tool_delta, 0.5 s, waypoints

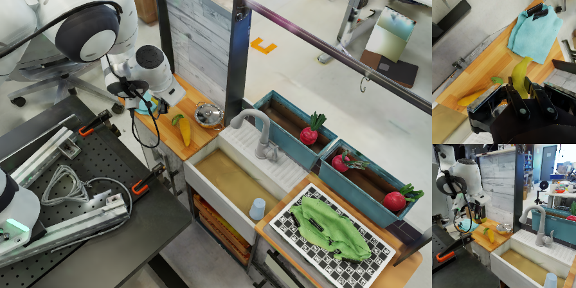R -181 956 815, -2 94 35, -5 -35 93, 27. Camera 1044, -1 83 56, 100 1 0

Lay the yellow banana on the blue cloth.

R589589539508514468473
